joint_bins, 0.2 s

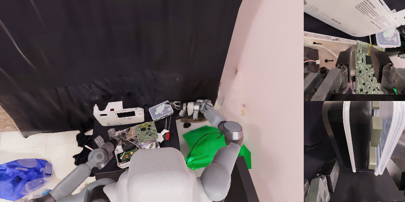R joints -1 52 -71 43 -58 41 54, 612 -135 53, 30 92 -25, -8 29 96, 62. L joints 98 -20 -29 -132 -115 3 -17, 396 166 127, 69 -49 -53, 11 -66 75, 26. Camera -2 15 1212, 49 -2 -87, -6 -100 -1

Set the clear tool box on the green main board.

130 125 127 133 132 130 127 147 132 149 116 138 159 155 153 62
